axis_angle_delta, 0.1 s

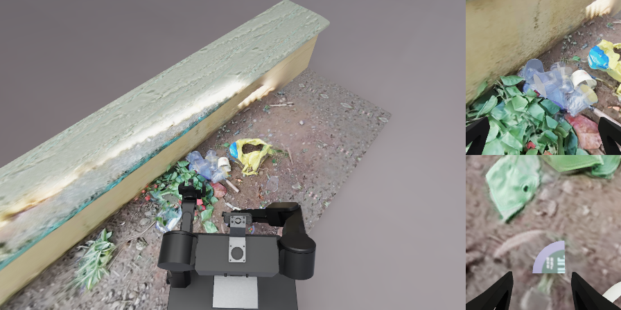R 309 30 59, 7 49 -87, 99 -16 -1, 53. L 439 238 325, 92 1 -38, 0 -100 -4, 99. Camera -165 29 1596, 53 0 -85, 3 -100 2

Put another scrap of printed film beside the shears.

right position: 0.2 -0.3 -0.1; rotation: -0.01 -0.57 -0.82 0.6; gripper: 5.4
